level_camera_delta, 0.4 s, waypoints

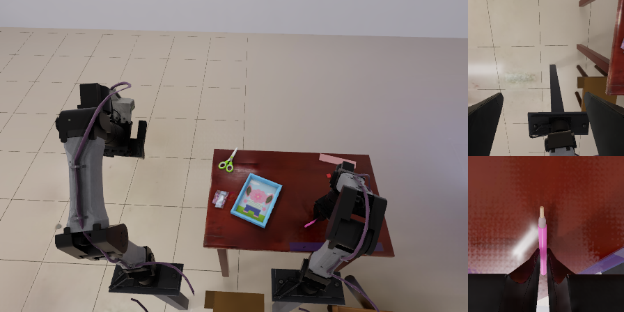R 299 956 373, -1 100 -2, 48 -1 -88, 6. L -314 654 456, 2 88 48, 100 2 -7, 87. Camera 974, 0 83 56, 100 1 0

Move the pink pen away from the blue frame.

R505501502502502498494 L500500500
